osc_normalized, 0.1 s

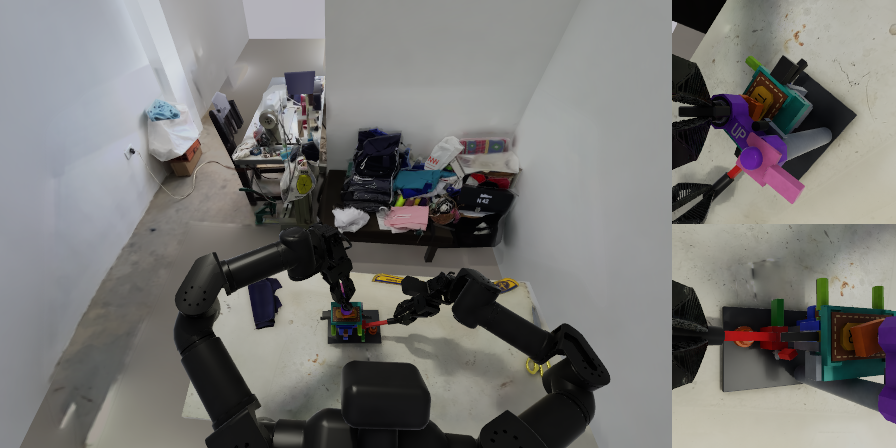R 414 -109 124, -4 50 -87, 100 7 -1, 8. L 405 65 240, -27 -26 -92, 70 -71 0, 10. Camera -62 75 1182, 63 3 -77, 7 -100 1

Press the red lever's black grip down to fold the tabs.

[-0.005, 0.041, 0.055, 0.000, 0.000, 0.000, 0.84, 0.000, 0.000, 0.000, 0.000, 0.000, 0.000, 1.00]
